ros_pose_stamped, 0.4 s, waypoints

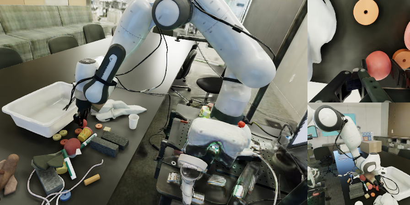R 650 64 31, 14 2 -99, -11 99 0, 38. Camera 181 675 644, 16 -84 -52, -95 -28 16
pose: {position: {x: 0.6504, y: 0.0640, z: 0.0312}, orientation: {x: -0.056, y: 0.996, z: 0.005, w: 0.070}}
gripper: {position: 0.0378}

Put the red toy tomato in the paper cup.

pose: {position: {x: 0.6307, y: 0.0583, z: 0.0664}, orientation: {x: -0.056, y: 0.996, z: 0.005, w: 0.070}}
gripper: {position: 0.0000}
